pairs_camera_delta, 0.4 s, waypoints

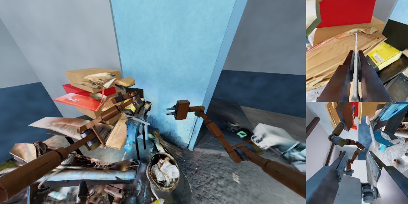R 113 72 642, -99 8 -15, -1 87 49, 30. L -298 -22 750, -62 10 78, 71 -35 61, 4. Base. Camera 739, 0 -87 -49

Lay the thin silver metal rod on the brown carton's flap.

R: position x=+0 y=-1 z=+0 rotation rx=-0.3 ry=+0.0 rz=+0.5 grip=+1 | L: position x=-6 y=-1 z=+4 rotation rx=-0.4 ry=-0.6 rz=-0.4 grip=-3 | base forward=+0 left=+0 turn_left=+0.0
